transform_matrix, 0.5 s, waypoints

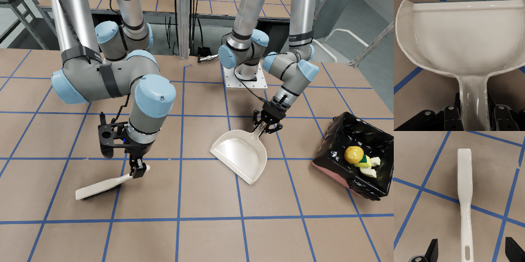R 633 -159 180, 15 -40 -91, -93 -36 0, 79. L 446 347 66, 34 -31 -89, -68 -73 0, 30. Camera 814 24 705, -50 6 -86, 2 100 6
right matrix: 0.327 -0.933 0.150 0.633 -0.845 -0.360 -0.395 -0.159 0.423 0.002 -0.906 0.180; gripper: 0.079
left matrix: 0.651 -0.679 0.339 0.446 -0.603 -0.734 -0.313 0.347 0.462 -0.001 -0.887 0.066; gripper: 0.030

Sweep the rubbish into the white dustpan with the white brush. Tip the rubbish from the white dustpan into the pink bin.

right matrix: 0.326 -0.933 0.151 0.633 -0.846 -0.359 -0.394 -0.159 0.422 0.001 -0.907 0.180
left matrix: 0.648 -0.683 0.337 0.443 -0.608 -0.731 -0.310 0.350 0.458 -0.004 -0.889 0.076; gripper: 0.079
